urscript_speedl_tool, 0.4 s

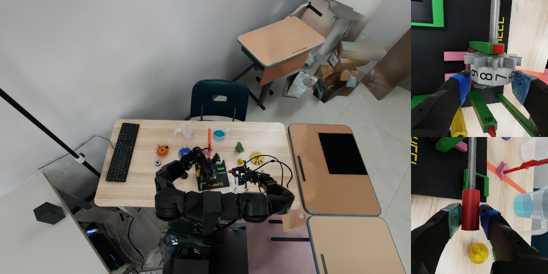R 181 1180 450, -73 53 43, -11 -71 70, 18. L 55 1177 431, 39 89 -22, 17 -30 -94, 42. Camera 1268, 2 87 50, 100 -2 0

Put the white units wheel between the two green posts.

speedl(in_tool([0.020, 0.002, 0.019, 0.00, 0.00, 0.00]), a=5) # right
rq_move(255) # right
speedl(in_tool([-0.002, 0.000, -0.001, 0.00, 0.00, 0.00]), a=5) # left
rq_move(255) # left
